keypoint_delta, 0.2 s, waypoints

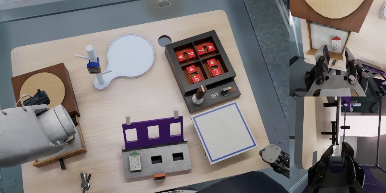R 365 966 152, -81 7 58, -6 -100 4, 23. L -246 935 210, -13 97 20, 84 0 54, 49. Camera 1029, 0 95 32, 100 0 0

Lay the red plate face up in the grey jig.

R500500500500505500499496501 L499502500503500503496500497
